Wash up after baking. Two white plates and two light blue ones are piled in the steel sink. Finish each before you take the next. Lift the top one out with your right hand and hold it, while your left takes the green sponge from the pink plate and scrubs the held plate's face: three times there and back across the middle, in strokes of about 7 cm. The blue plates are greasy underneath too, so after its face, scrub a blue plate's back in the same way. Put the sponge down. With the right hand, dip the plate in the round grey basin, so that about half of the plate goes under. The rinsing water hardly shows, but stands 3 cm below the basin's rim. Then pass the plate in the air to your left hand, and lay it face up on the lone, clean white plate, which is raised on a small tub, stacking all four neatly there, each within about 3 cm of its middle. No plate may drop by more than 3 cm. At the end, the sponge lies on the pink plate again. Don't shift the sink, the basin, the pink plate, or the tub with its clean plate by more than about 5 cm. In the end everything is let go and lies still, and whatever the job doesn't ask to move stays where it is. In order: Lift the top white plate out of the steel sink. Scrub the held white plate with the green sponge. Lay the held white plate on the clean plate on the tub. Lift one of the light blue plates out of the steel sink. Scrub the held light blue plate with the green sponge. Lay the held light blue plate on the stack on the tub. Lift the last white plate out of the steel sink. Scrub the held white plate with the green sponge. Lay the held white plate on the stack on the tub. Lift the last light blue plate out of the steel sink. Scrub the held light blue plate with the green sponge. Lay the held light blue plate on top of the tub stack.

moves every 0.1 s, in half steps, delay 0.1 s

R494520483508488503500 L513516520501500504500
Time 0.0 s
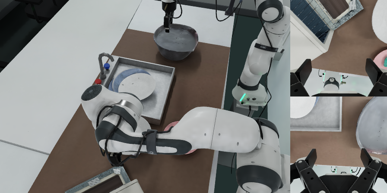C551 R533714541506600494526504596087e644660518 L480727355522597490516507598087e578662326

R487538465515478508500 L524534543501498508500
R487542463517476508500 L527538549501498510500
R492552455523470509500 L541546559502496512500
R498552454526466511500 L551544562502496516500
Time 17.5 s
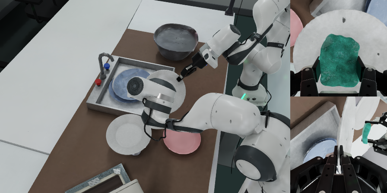C551 R541734464434573480453440435006e681662530 L516744444528580552444469577057e585662333

R495502497 L482534527497488496490
R494502497 L482534527498488498490
R494502497 L480536527496488499490
R494502497 L481532521496488499490
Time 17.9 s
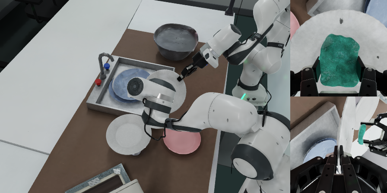C551 R542734464434572480453439436006e681662531 L516745446529580553443469577057e583662334

R494502497 L480528517496488499490
R494502497 L480524513496488499490
R494502497 L480522513496488499490
R494502497 L481522511496488499490
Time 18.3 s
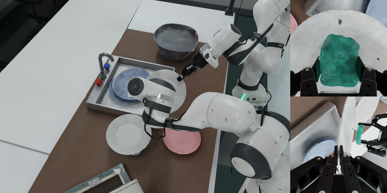C551 R542734464434572480453439436006e681662531 L516746447528580553443469576057e583662335

R494502499 L481522511496488499490
R496500499 L483520510496492499490
R496498499 L489516506
R496496501 L492508503
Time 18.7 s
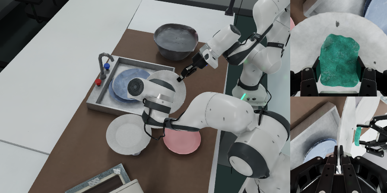C551 R541735464434573480453440435006e681662530 L514748449527580554440470574057e582663335

L494502499
L497498494
L499498494
L501500492
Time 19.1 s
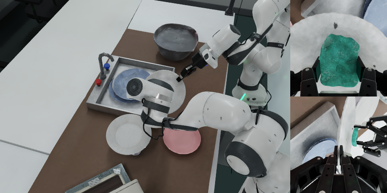C551 R541734463434573480453440435006e680662530 L513749450527580554439471573057e580663336

L501502492
L501500494
L501500494
L503498495
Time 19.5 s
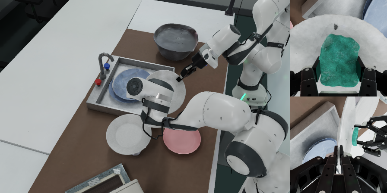C551 R541734463434573480453440435006e680662530 L513749449526581553439471574057e580663336

L503498495
L503498495
L509518507
L514540516498498498490
L517546522501498494490
L515550522505500491490
L524528527507500493490
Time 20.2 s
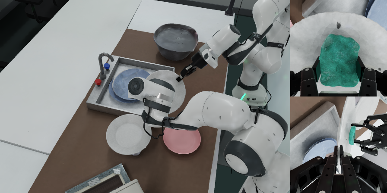C551 R541734464434573480453440436006e680662530 L515752451527581552439472575057e580664337

L535502532507500495490
L556478541508500497490
R499496496 L573460548508498497490
R501494494 L571458543507498495490
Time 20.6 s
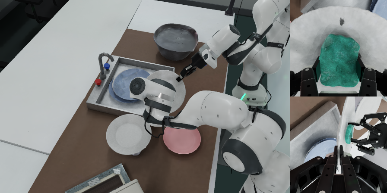C551 R541735464435573481452441435006e680662530 L518754453529581552440473575057e580664338

R501492492 L576450540507498495490
R501494492 L580446535508498497490
R499494494 L568456527506498497490
R499494496 L529488508506498497490
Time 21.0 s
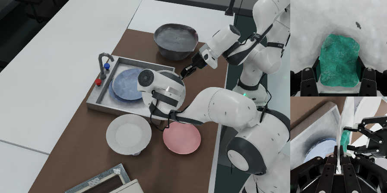C551 R541735464435573481452441435006e680662530 L527747459529580552439473575057e583663337

R500496498 L492522489505498495490
L479536483505498495490
L458550474505498495490
L444560472506500497490
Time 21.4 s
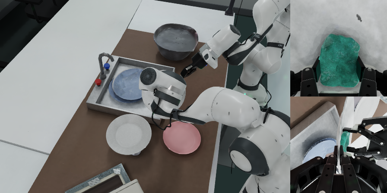C551 R541734463434573480453440435006e680662530 L527746458528580552438473574057e584663337

L451554479508502497490
L445556479508502497490
L438556478508502497490
L447546485508502497490
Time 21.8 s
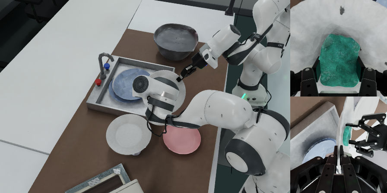C551 R541734463434572480453440435007e680662530 L519753453528581552438474574056e581664337

L487518508510504497490
L526490531510504497490
L539480537510504497490
L559466544510504497490
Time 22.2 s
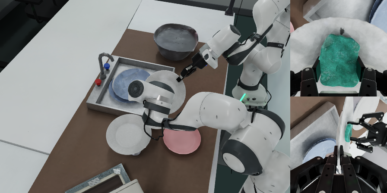C551 R541734463434573480453440435007e680662530 L516756451528581552438474574056e579664338

L575454548508502497490
L570456541507500495490
L578448540507498495490
L582446537507498495490
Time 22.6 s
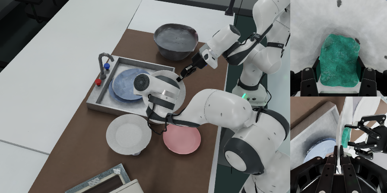C551 R541735464434573480453440435007e680662530 L523751456529580552439473575056e581664338

L569454529505498495490
L530486510506498497490
L493520491505498495490
L479534483505498495490
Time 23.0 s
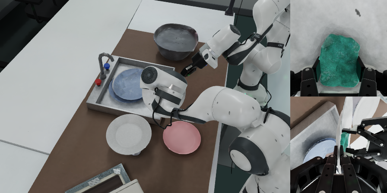C551 R541734464434573480453440435007e681662530 L529745460529580553439473575056e584663337

L458548476505498495490
L444556472506502497490
L449550479508502497490
L443552480508502497490
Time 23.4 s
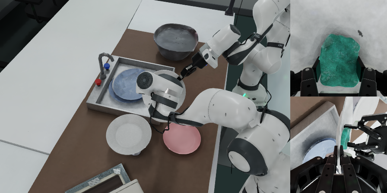C551 R541734464434572480453440436007e681662530 L523750455528580552438474574056e583663337

L438550478508502497490
L448540487510504497490
L487514508510504497490
L526486531510504497490
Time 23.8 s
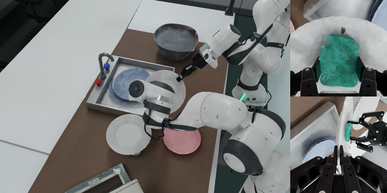C551 R541734464434573480453440435007e681662530 L515756451528581552438474574056e579664338

L539478537510504497490
L561464544510502497490
L575452546508500497490
L570454541507500495490
